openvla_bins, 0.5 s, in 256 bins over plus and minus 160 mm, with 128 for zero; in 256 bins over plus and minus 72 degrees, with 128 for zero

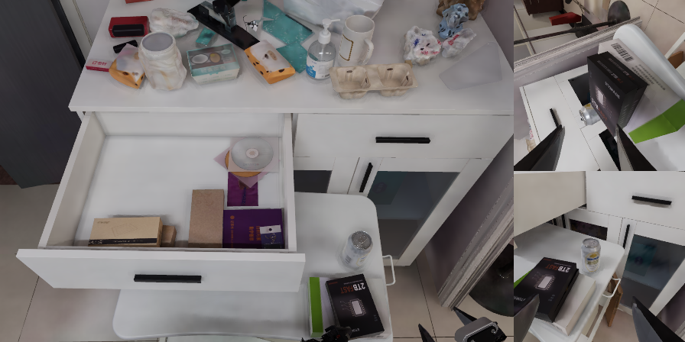R 383 313 843, -37 -57 73, 92 -31 22, 88. L 181 360 877, 71 -11 70, -52 60 62, 49. Camera 1076, 0 -59 -81

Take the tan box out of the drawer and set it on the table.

128 128 128 128 128 128 255 75 74 87 104 121 88 0
